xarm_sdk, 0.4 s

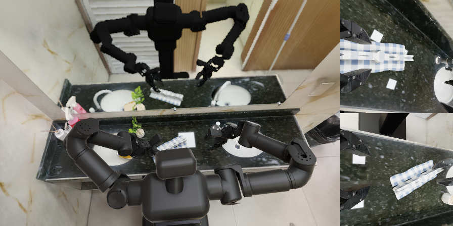R 307 -231 125, -1 49 -87, 100 3 1, 67. L 311 52 80, 26 -57 -78, -91 -41 0, 60. Camera -95 13 1272, 49 -1 -87, -5 -100 -1
right.set_servo_cartesian([306.9, -231.3, 124.9, 179.6, -29.7, 92.2])
right.set_gripper_position(528)
left.set_servo_cartesian([311.3, 52.2, 79.5, -179.9, -38.8, -65.6])
left.set_gripper_position(468)

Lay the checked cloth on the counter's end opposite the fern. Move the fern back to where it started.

right.set_servo_cartesian([306.9, -231.4, 124.8, 179.6, -29.7, 92.2])
right.set_gripper_position(535)
left.set_servo_cartesian([302.5, 111.3, 93.8, -177.3, -48.5, -43.8])
left.set_gripper_position(620)
